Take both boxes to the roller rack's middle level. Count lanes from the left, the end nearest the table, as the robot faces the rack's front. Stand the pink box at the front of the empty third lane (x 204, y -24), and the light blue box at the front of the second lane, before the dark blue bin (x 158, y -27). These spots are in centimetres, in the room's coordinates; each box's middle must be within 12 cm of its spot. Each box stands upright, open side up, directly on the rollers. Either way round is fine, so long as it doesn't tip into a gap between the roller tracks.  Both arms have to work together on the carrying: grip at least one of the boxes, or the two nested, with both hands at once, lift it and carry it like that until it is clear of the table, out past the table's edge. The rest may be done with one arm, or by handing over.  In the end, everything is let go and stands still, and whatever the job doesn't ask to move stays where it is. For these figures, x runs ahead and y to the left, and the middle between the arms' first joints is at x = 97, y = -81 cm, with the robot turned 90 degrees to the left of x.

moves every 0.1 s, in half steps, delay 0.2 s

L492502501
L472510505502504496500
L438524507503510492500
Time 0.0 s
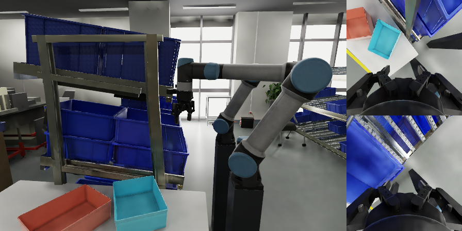C513 R527568637501600499571500570085 L513564489498600502571500570085

L400542507504516485500
L362568504508524481500
L328598493511528477500
L306632478515530474500
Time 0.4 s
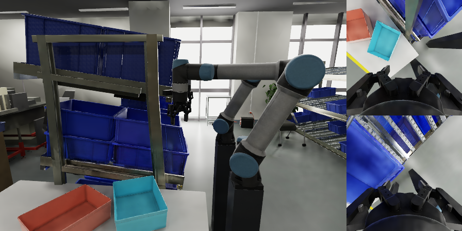C513 R527568637501600499571500570085 L507567490501600503573498568085

L294664457519532476500
L340636460516524482500
L347654445520524484500
L360664433520522486500
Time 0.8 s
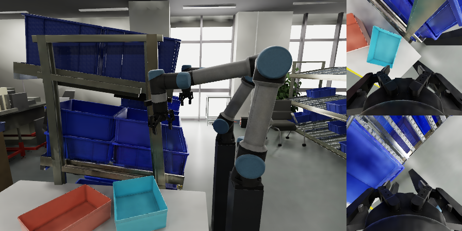C513 R527568637501600499571500570085 L485580489511599507580487558085

L369674424522522485500
L387668424521518488500
L416638435517514490500
L446596454511510495500
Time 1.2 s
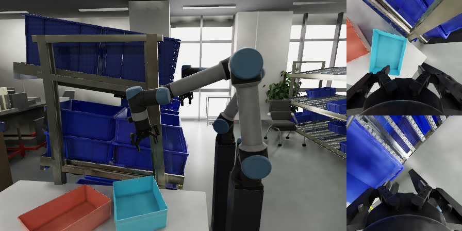C513 R527568637501600499571500570085 L467598482519597514584477549085

L471560471508506497500
L486532483
L495518491
L498510496
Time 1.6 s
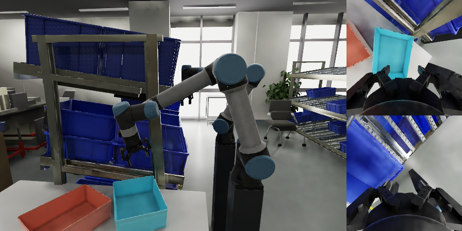C513 R527568637501600499571500570085 L459611476522596518586472543085

L500506498
hold
hold
hold
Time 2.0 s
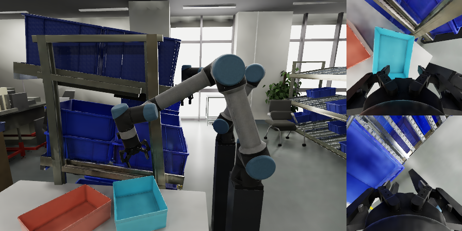C513 R527568637501600499571500570085 L458613475522596519586471542085

hold
L478516501494502501500
L424558501482512504500
L354614507467522508500
L299668517453532513500
L325648516459528511500
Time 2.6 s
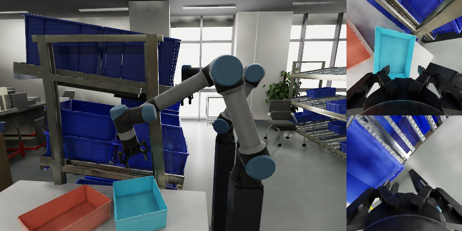C513 R527568637501600499571500570085 L455616475522596517587473542085

L324660524457530513500
L358636524465524510500
L400600520473518507500
L435566515483512506500
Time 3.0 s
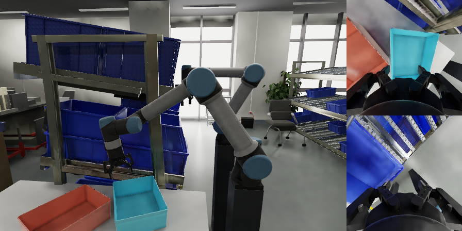C513 R527568637501600499571500570085 L434634476519598497592484535085

L465536510490508503500
L483518506494504503500
L493508505
L496502504
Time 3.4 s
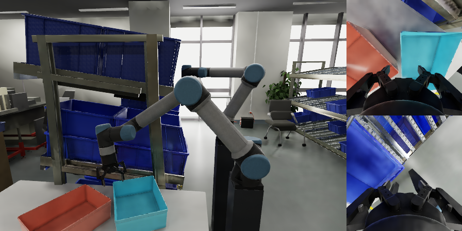C513 R527568637501600499571500570085 L424644478516598487595489531085

hold
hold
hold
hold
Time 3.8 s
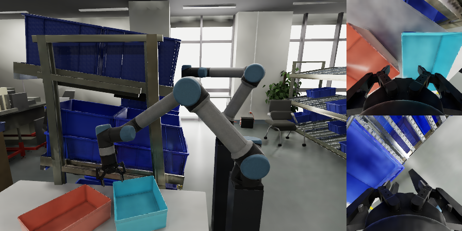C513 R527568637501600499571500570085 L423644478515598486595490530085

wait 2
L500504500506498501460
L498508500512498503460
L498510500515498504460
L498512500517498504490
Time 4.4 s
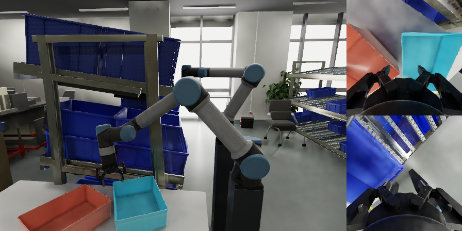C513 R527568637501600499571500570085 L423644479515598487595490530085

L498514500517498504460
L500514500517498504467
L500514500512498503481
L502514498512498503482
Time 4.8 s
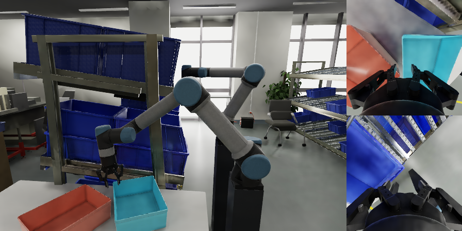C513 R527568637501600499571500570085 L423645479513599493595490530046

L502514498510498503488
L502514498510498503500
L502514498510498503500
L502514498510500503500
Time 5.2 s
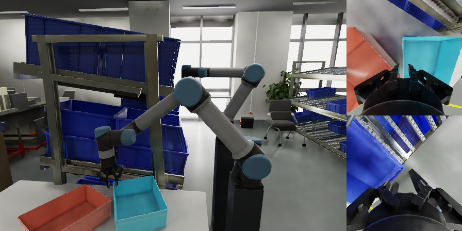C513 R527568637501600499571500570085 L422646480511599499595490531027

L502514498510500503500
L502512498510500503500
L502512498510498503500
L502514500510498501500
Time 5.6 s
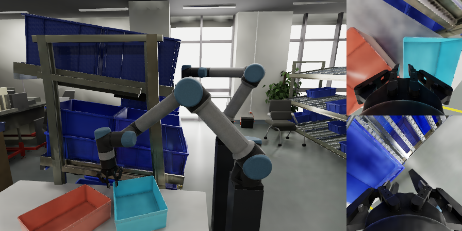C513 R527568637501600499571500570085 L422647480510600503595490531027

L502514500510498501500
L502514500510498501500
L502512498508500501500
L502510498
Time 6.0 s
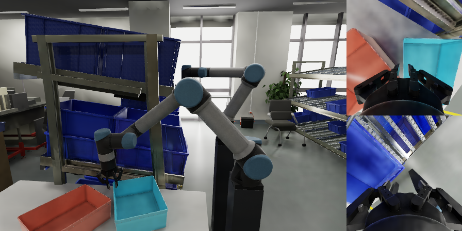C513 R527568637501600499571500570085 L422648480508599507595490531027

L504508496
L504506496
L504506496
L504506496
